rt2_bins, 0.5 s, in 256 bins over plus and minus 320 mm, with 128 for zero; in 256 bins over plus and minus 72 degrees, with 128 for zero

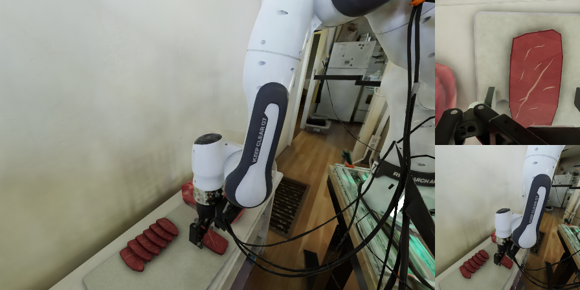R 485 200 19, 0 1 -100, 26 97 1, 88. Camera 322 562 523, 33 -85 -41, -93 -36 1

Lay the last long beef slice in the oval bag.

0 128 128 128 128 128 128 1
